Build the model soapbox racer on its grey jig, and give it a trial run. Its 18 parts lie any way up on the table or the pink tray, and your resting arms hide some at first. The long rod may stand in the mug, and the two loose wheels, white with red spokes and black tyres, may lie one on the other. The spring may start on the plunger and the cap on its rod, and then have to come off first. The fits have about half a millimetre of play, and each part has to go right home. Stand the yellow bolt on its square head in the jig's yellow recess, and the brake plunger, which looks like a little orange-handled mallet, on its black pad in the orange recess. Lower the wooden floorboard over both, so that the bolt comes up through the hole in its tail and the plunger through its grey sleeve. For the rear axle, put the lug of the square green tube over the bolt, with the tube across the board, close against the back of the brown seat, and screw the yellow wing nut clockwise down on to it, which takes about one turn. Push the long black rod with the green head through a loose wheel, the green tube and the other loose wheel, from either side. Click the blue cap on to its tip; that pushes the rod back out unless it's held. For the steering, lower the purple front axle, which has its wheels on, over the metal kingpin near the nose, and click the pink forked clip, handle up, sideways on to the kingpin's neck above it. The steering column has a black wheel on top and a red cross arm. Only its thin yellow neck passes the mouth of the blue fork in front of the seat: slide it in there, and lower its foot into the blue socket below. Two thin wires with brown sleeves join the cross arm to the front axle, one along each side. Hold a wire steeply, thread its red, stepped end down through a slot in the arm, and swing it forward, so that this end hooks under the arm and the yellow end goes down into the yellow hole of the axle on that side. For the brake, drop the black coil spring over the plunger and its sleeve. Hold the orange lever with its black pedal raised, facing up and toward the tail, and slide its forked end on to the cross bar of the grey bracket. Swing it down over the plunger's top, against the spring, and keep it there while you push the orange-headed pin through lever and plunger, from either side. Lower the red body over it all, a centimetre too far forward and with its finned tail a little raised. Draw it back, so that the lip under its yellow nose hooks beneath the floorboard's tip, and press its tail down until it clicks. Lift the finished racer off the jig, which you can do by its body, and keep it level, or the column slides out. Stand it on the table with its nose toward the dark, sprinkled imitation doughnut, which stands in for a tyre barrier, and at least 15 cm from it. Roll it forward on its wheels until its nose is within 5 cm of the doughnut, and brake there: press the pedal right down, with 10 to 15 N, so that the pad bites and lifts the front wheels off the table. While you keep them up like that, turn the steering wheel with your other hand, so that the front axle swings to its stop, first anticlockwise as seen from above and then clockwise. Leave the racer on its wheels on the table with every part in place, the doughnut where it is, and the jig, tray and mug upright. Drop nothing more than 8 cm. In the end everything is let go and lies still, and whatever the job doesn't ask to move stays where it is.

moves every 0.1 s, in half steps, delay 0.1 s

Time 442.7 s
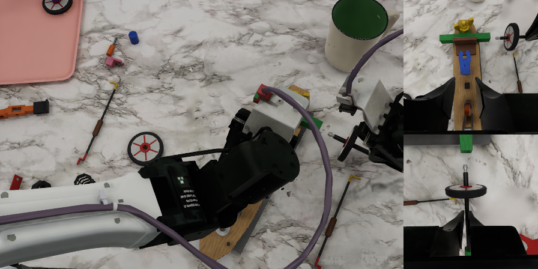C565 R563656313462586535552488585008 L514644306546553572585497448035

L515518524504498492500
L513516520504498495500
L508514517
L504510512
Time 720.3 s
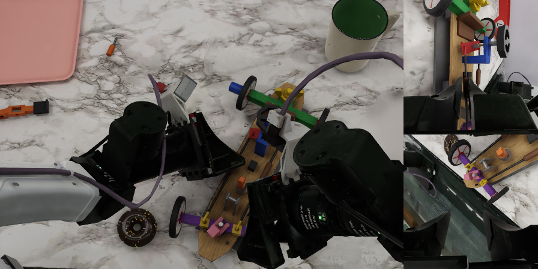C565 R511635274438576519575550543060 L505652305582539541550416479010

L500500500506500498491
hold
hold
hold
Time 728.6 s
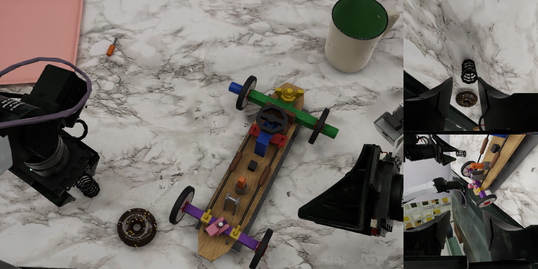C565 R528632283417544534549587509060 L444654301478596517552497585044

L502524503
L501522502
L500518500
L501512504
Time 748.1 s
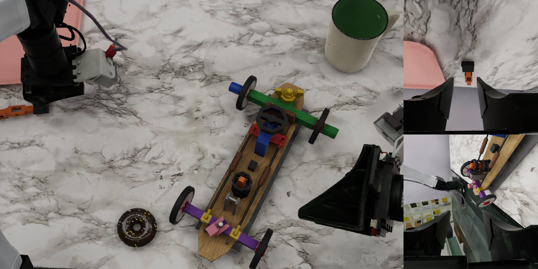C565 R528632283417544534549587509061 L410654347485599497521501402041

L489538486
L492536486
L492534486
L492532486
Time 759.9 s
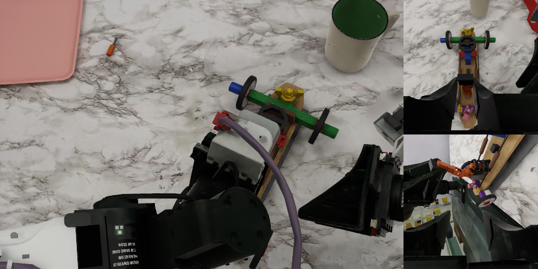C565 R528632283417544534549587509061 L505627294545541579588496452026

L498504494
L498504494
L499502496
L499500496
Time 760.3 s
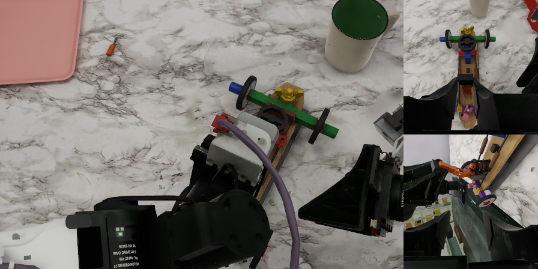C565 R528632283417544534549587509061 L505628294545541579588495452026

hold
hold
hold
hold
hold
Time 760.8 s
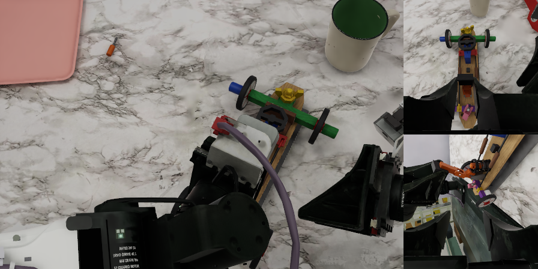C565 R528632283417544534549587509061 L505628293545540579588496452026

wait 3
L499498498
L499502498
L499506496
L499508496
L498510494
L499510496
L498508497
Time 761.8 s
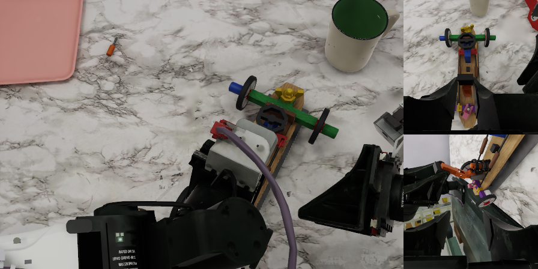C565 R528632283417544534549587509061 L505629293546540579588496452026

L499506498
L499504498
hold
hold
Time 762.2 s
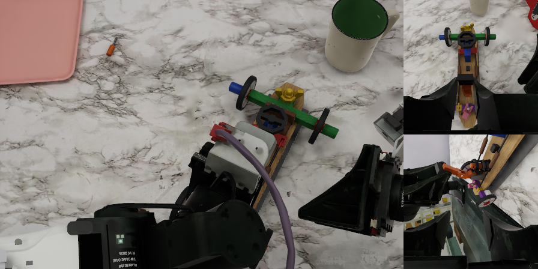C565 R528632283417544534549587509061 L505630292546540579588496452026

hold
L500502503497500502490
L500504507491500504490
L505508514483500510490
L509510518474502515490
L516514521466502521490
L516520521461504525490
L516528518459504526490
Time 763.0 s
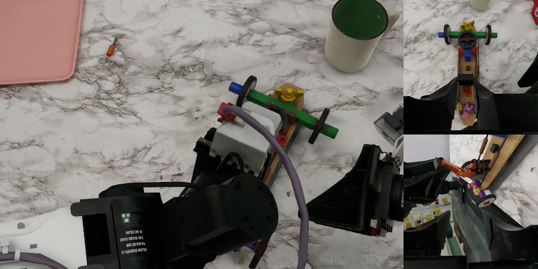C565 R528632283417544534549587509061 L506629295543549575588495453026

L513530518456504525490
L512532516456504525490
L512534516456502525490
L510536513455502524490
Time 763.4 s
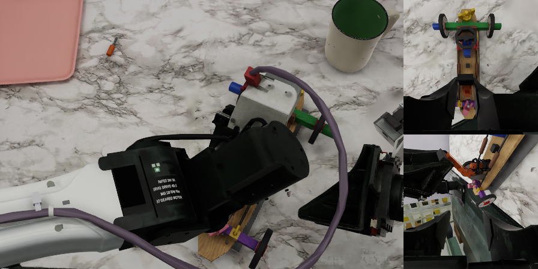C565 R528632283417544534549587509061 L508630298537566565588496453026

L507536512455502524490
L506536511457502523490
L504534509460502520490
L502530503466502518490
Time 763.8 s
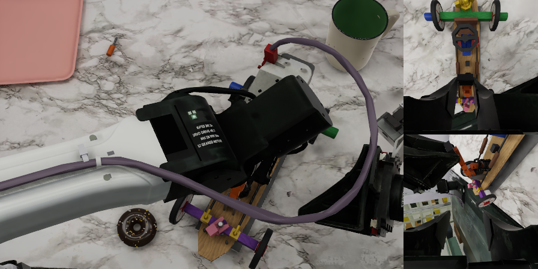C565 R528632283417544534549587509061 L509632301530580552589497454026

L501528502468502517490
L501526502469502516490
L501526502469502516490
L500524500471502515490
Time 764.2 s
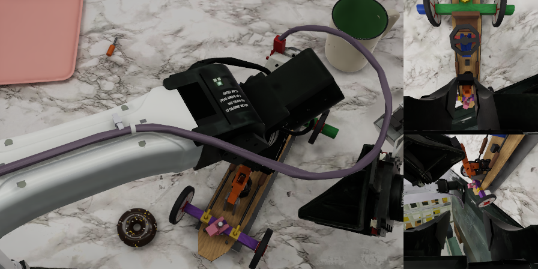C565 R528632283417544534549587509061 L510633302524588542589497455026

L500522497474504512490
L499518496479504508490
L498514494485504506490
L498512494486504505490
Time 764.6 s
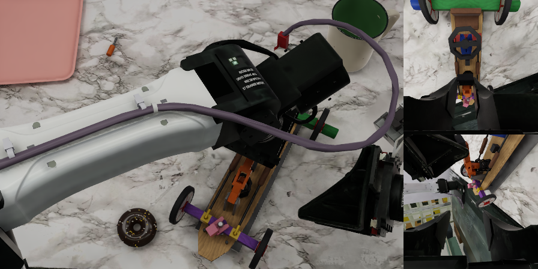C565 R528632283417544534549587509061 L510634303520591536590498456026

L498512494489504506490
L498512494489504506490
L498512494489504506490
L496510495489502506490
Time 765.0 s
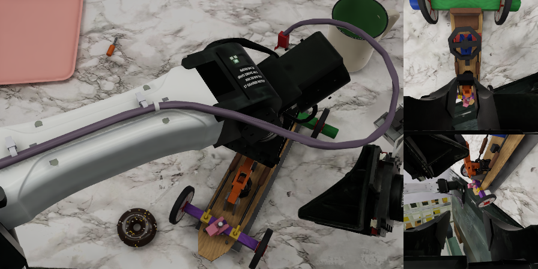C565 R528632283417544534549587509061 L510635303520592535590497455026

L495508494491502504490
L496506495495502504490
hold
hold
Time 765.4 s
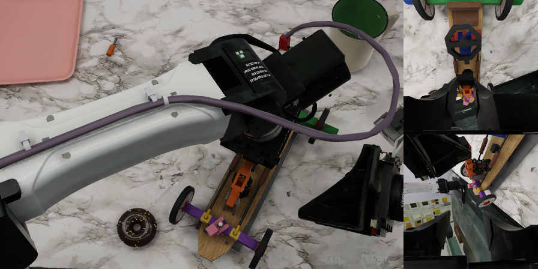C565 R528632283417544534549587509061 L510636303518594530589497455026

hold
L498498501500500500514
L498498501500500500514
L498498501500500500513
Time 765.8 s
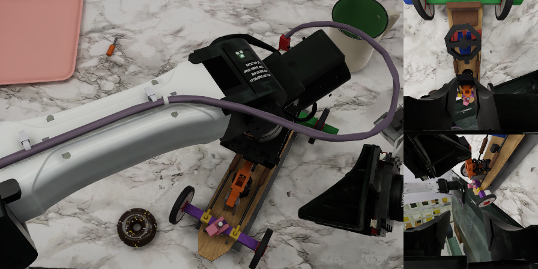C565 R528632283417544534549587509061 L510636302518594530589497454032

L502496503
L504496505
L504496505
L504498505
L504498505
L502496503
L502484503
L502472503
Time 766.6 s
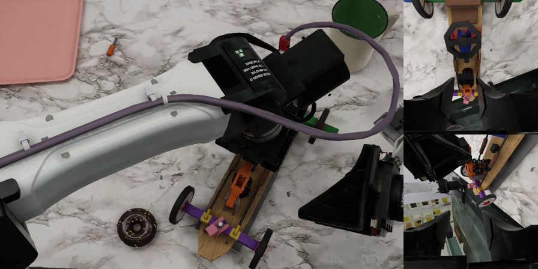C565 R528632283417544534549587509061 L510635302518594529589497454039

L501450504
L493440500
L474442509501498504500
L458450517502498506500
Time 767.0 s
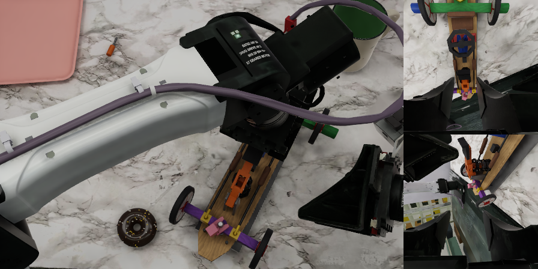C565 R528632283417544534549587509061 L512627304522592531589494454039

L425470544505496506500
L405474567511494504500
L382474592516492498500
L371476608522494493500
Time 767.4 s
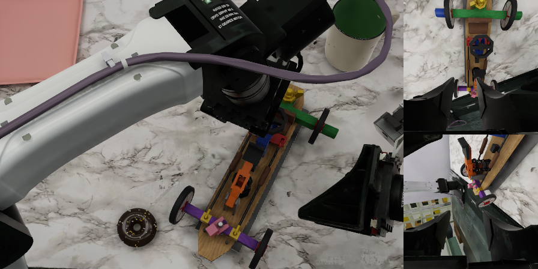C565 R528632283417544534549587509061 L503623312518593533591497458039

L372478619527496489500
L380484623529498488500
L388486624529502488500
L393488624529504488500
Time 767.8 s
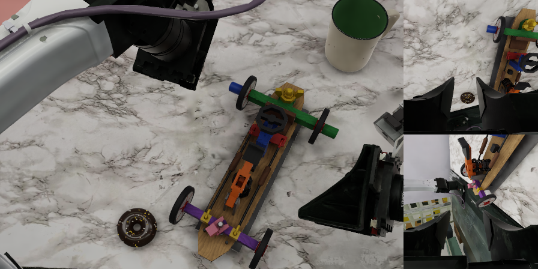C565 R528632283417544534549587509061 L481622330516589544595499467039

L394486625530504487495
L394484625532504486495
L396482624532504486493
L398484627532506486500
